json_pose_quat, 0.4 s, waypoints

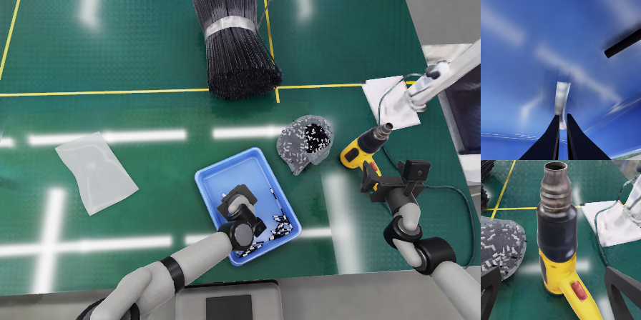R 519 -423 200, 91 -7 -40, -8 -100 0, 89. L 491 -27 22, 32 26 -91, -63 77 0, 6. Camera 340 -22 852, 32 -6 -95, -8 -100 3
{"right": {"position": [0.519, -0.423, 0.200], "rotation": [0.023, 0.836, -0.033, 0.547], "gripper": 0.089}, "left": {"position": [0.491, -0.027, 0.022], "rotation": [0.197, -0.329, 0.921, 0.071], "gripper": 0.006}}

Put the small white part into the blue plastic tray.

{"right": {"gripper": 0.090}, "left": {"position": [0.491, -0.026, 0.022], "rotation": [0.197, -0.330, 0.920, 0.071], "gripper": 0.024}}
